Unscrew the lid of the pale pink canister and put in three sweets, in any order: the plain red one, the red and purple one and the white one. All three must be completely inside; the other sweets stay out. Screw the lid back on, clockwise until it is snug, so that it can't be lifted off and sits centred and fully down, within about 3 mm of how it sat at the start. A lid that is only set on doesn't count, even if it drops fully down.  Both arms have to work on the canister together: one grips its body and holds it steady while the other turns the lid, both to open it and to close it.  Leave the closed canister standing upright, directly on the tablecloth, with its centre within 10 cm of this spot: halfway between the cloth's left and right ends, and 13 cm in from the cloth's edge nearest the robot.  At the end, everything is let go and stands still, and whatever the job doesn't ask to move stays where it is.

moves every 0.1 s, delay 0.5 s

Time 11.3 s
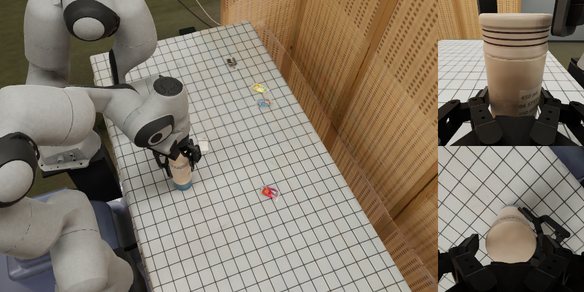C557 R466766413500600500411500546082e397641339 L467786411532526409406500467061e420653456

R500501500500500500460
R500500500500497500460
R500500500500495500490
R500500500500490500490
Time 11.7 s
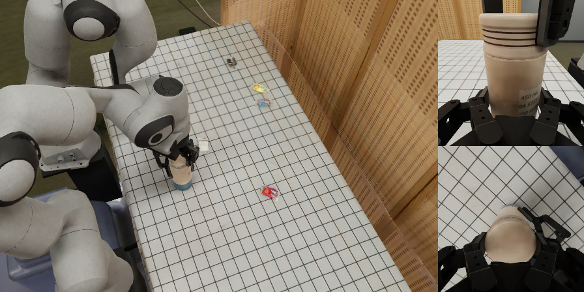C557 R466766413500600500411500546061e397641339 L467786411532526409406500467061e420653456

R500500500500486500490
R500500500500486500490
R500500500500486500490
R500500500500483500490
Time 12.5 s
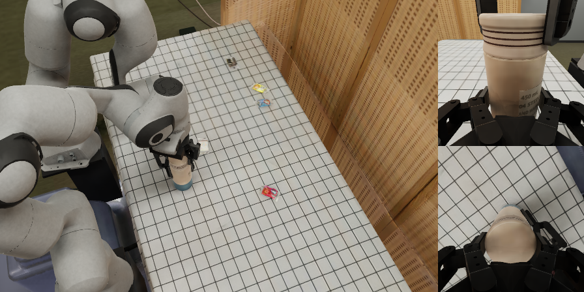C557 R466766413500600500403500523061e398641339 L467786410532526409406500466061e420653456

R500500501501466501490
R500500501500466500490
R500499501500466500490
R500496500500473500490
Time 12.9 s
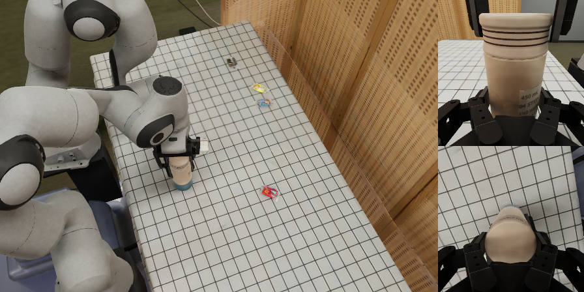C557 R466766413500600499401500483061e400640338 L467786410532526409406500466061e420653456

R500493501501480500490
R500482501500490500490
R500473501
R500473501
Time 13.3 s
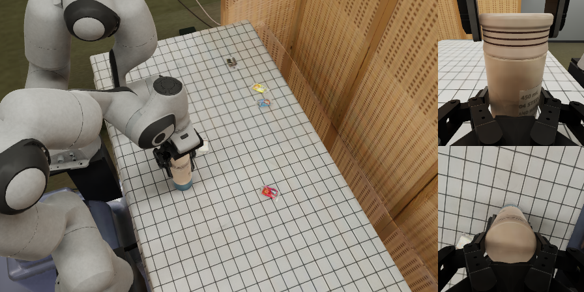C557 R466766413500600499419500441061e402640336 L467786410532526409406500466061e420653456

R500481500
R499493499
R499497500
R499498501
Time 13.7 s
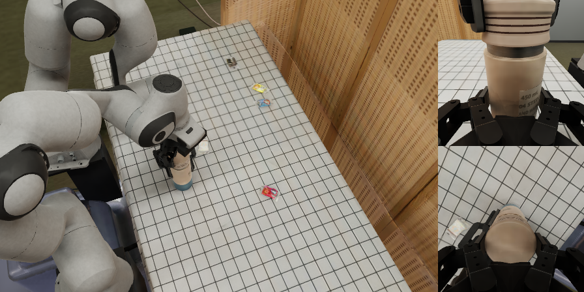C557 R466761413500600499436499423061e401640333 L467786410532526409406500466061e420653456

hold
hold
hold
hold
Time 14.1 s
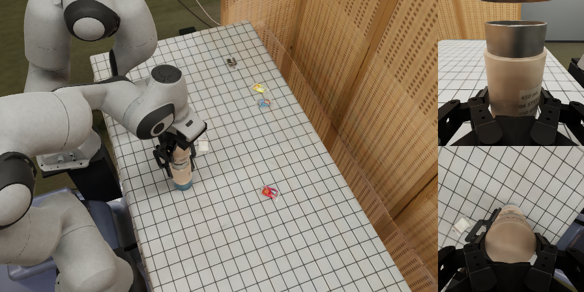C557 R466756413500600499436500423061e398641331 L467786410532526409406500466061e420653456

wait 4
R508500498500499500490 L499500500500501500525
R516500496 L499500500500501500525
R534500492 L499500500500500500525
R546502490 L500498500500500500518
R549515489 L497495508500500500509
R544527491 L494494515
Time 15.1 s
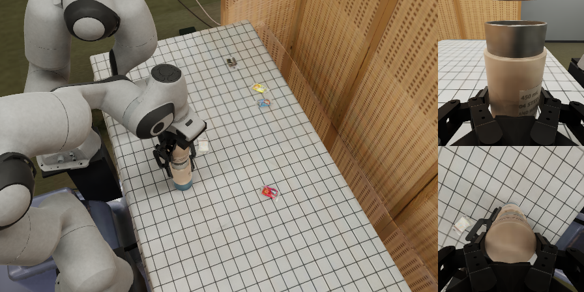C557 R466756413500600500436500423061e399640331 L467786410532526409406500467061e420653456

R532545495 L491492531503500501500
R526554496 L490490540506501502500
R522560496 L498492540515503504500
R522559496 L506497533523505505500
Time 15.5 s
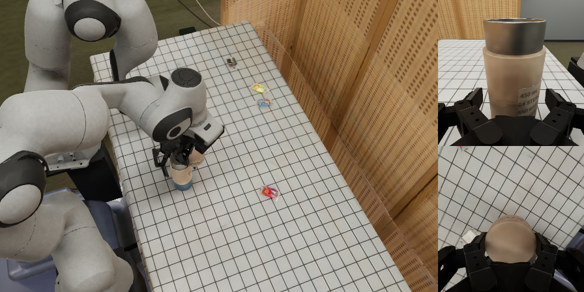C557 R483757408500600500436500423061e407640336 L466786411532526409406500467085e419653457

R520553498 L515503523530506507500
R516548499 L518506521532506508500
R510535500 L519507522533506508473
R507525500 L519507523532506508473
